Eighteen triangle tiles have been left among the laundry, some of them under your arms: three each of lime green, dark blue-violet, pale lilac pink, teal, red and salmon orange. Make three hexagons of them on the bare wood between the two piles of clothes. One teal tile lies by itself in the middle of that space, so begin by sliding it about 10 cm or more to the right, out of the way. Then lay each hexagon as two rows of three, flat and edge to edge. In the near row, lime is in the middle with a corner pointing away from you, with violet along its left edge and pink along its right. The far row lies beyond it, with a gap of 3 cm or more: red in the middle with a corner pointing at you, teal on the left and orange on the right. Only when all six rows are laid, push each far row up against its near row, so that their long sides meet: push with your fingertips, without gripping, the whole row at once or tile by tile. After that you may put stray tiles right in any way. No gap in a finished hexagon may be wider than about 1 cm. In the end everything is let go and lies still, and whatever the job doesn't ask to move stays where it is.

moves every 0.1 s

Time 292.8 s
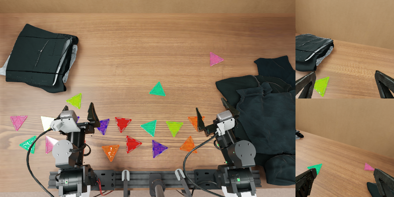C571 R552677309468503595593484532092 L439682309495512599598482507092

R493504504493495498493 L501503499494502500493
R486509507487490496493 L503506498487504500493
R476510510483485494500 L505505497484506501500
R471498512487483493500 L507497498487508503500
R468495515489482492500 L508498498487509503500
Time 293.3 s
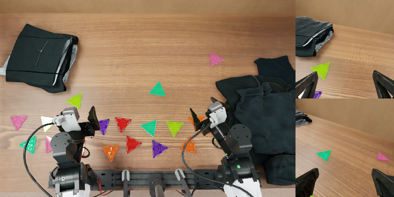C571 R546687312457529586587489547086 L440690307499536593598483507086

R466497515489481491500 L508502498486510503500
R466498516489482490500 L508501499486510504500
R466498517490481490500 L508501499487510504500
R467499517490482489500 L508501499487510504500
R467500518491481488500 L508502500487510504500
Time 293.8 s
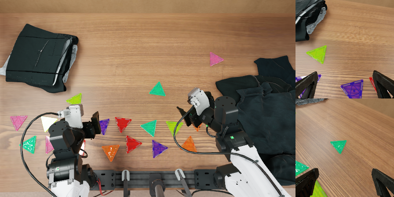C571 R534694317447557563573494568086 L442698304507560580599486502086

R467501518492481488500 L507502501487510505500
R467499521493481488500 L507502501487510505500
R467501520493481487500 L507502501487510505500
R466502521494481486500 L506503502487509506500
R467502522495481486500 L504504502486509506500
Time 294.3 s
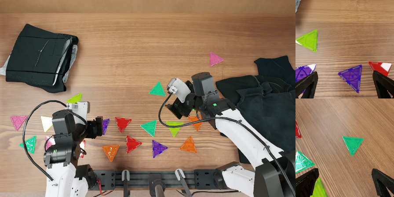C571 R521700322447577535554498584086 L445705302512579560599489495086

R469504523495482485500 L503505503486508507500
R470505524496482484500 L502504503487508507500
R469506525497482483500 L502505503487508507500
R469507525498482483500 L502505504487508507500
R470509525499482482500 L502506504487508508500
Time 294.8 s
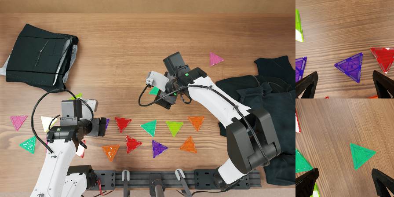C571 R510706328462592511533502594086 L447712299512593534599492487086

R471510525499482482500 L502506504487508508500
R473510524500483483500 L501505504488507508500
R480507520502487488500 L500501506492505506500
R484505518503488489500 L500498507494505505500
R486504515502489489500 L500496507494505505500
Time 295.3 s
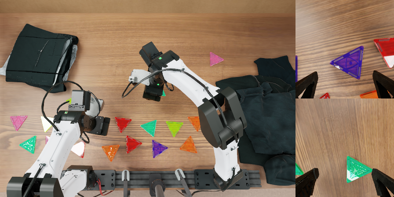C571 R501710333480598501515502599086 L448716298508599515598495481086

R485505516502489490500 L501496507494505505500
R487506513502490491500 L501496507495504504500
R492504510502493494500 L500495508498503503500
R494502508502494494500 L500498507498503503500
R494501507501493493500 L500500506497503503500
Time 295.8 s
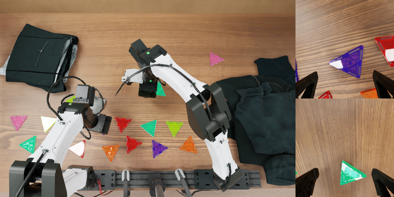C571 R498711336491600499507502600086 L449717298505600506597497478086

R493502508501492492500 L500503506495504504500
R492505507501491492500 L500503506495504504500
R493505507502492492500 L500503507496504504500
R495503507502494494500 L500500507498503503500
R496502506502496497500 L499497507500503502500
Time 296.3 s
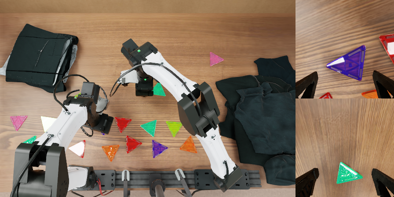C571 R496712337500600498499502600086 L449720297501600497597498475086

R498501505502497499500 L499495507
R498501504 L500495507
R498501503 L500495507
R498501503 L500495507
R498501503 L500497506
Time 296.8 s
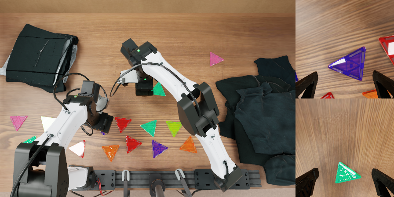C571 R496712337500600498498502600086 L449719299501600499597499474086

R498502502 L500499503
R498502501
hold
hold
hold
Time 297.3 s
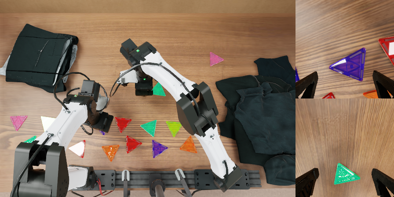C571 R496713338501600499497501600086 L449718299500600499596499473086

hold
hold
R502508501500501500460 L501503498500499500500
R503516501500501500460 L501506497
R505521500499501499470 L500508495500498500500
R509525495497501497488 L500510493
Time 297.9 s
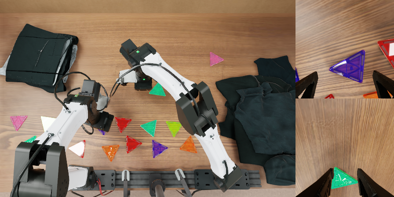C571 R495715339499600501497499600037 L449719300500600500596500472086

R509523495497501498495 L499511489498497500500
R509521494497501498500 L499511488498497500500
R509518494497501498500 L500510489498496500500
R508517494497501498500 L499512490498497500500
R508517495497501498500 L499514490498497500500
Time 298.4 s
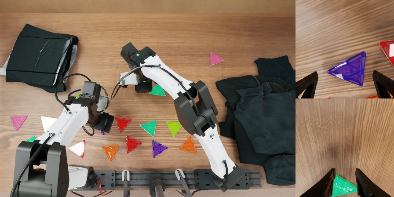C571 R495720339499600501497499600035 L449721300501600501596500473086

R508518495497501498500 L499515490497497500500
R508517494497501498500 L499513489497497500500
R509514494497501497500 L499510490497497500500
R509511494497501498500 L499508489497497500500
R508509495498501498500 L499507490498497500500
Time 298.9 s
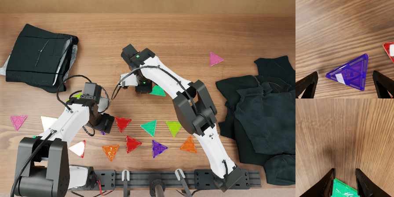C571 R495722339499600500497499600035 L449723300500600501596500473086

R508509495498501498500 L499507490498497500500
R507508496 L499507490498497500500
R507507495498501498500 L499504493
R506505497 L499504494
R504503498 L499504493
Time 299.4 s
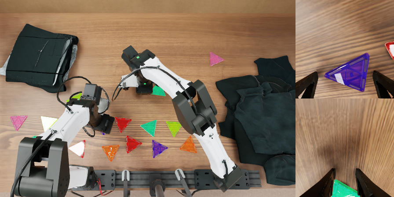C571 R496723338500600499497501600035 L449723299500600500597500475086

R504503498 L499504493
R505500499 L499504493
R506498499 L500504493
R512498499 L499504493
R519497500 L499504493
R527497499 L499504493
R533497500 L499504493
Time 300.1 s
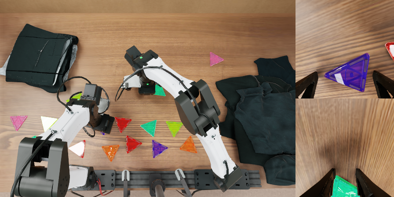C571 R500723338500600499497501600035 L449723299500600501597500475086

R535497501 L499503493
R535497501 L500504493
R534497501 L500504493
R534497501 L499504493
R534497500 L499504493
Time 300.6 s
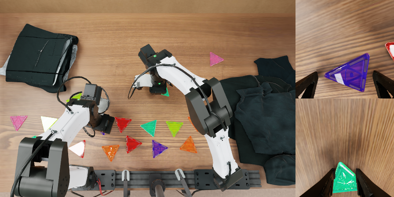C571 R511723338500600499497501600035 L449723299500600501597500475086

R534497500 L500503493
R534497500 L499504493
R534497500 L499504493
R534497500 L500503493
R534497500 L500503493
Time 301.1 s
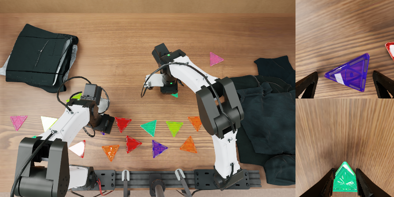C571 R522723338499600499498501600035 L449723299500600501597500475086

R534497500 L499504493
R534496500 L499504493
R534497500 L499503493
R533497500 L500504493
R530496499 L500504493
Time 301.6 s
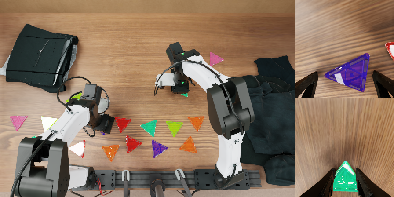C571 R533723339499600498498502600035 L449723299500600501597500475086

R526496499 L499503493
R518496499 L499503493
R512496499 L499504493
R507493501501499499500 L500504493
R505490503502500500500 L500503493
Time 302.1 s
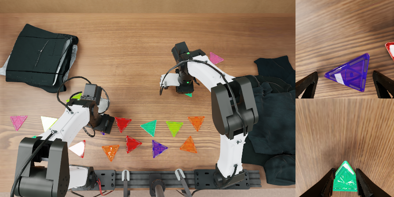C571 R536723339499600498496502600035 L449723299500600501597500475086

R504483504 L499503493
R503476504 L499504493
R506470503502500500500 L499504493
R509464505503500500500 L500504493
R514460511506501501500 L500503493
